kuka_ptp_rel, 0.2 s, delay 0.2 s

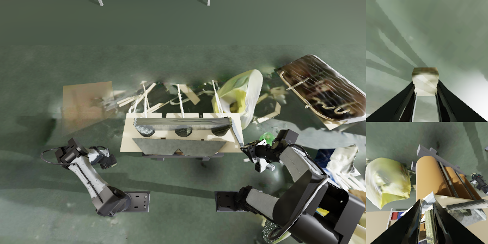R joints -34 83 34 -34 -29 118, 229 -308 431, 36 34 -87, -52 85 11, 24. L joints 51 188 100 -3 0 17, 221 518 13, -1 -1 -100, 54 -84 0, 35. Camera 57 -2 1138, 41 0 -91, -1 -100 0

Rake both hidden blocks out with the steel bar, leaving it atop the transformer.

R: PTP_REL {A1 0.11, A2 -0.55, A3 -0.88, A4 -0.26, A5 -2.28, A6 1.44}
R: GRIP(17.5)
L: GRIP(0.0)
